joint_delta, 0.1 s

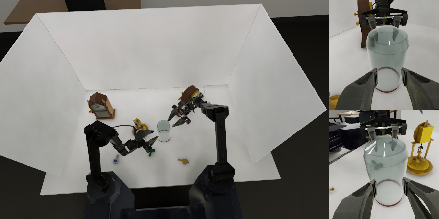R joints 5 46 1 59 96 -141, 348 -80 113, -53 80 -26, 84 55 -2, 40. L joints -31 23 63 26 -71 -2, 275 26 115, 53 -80 -28, -84 -55 1, 38. Camera -163 -31 1092, 53 -1 -85, -6 -100 -2

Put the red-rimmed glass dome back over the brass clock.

R500500500500500500499 L502504497501500501501
